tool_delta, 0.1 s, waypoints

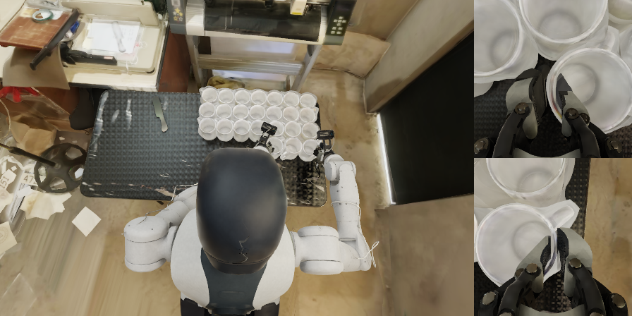R 414 1126 412, -4 73 68, 100 -1 7, 6. L 162 1135 440, 28 73 62, 91 0 -42, 6. Camera 1220, 1 95 30, 100 -1 0

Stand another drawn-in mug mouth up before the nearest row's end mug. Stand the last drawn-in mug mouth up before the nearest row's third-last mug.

R500502500500500500494 L501504499500501500494
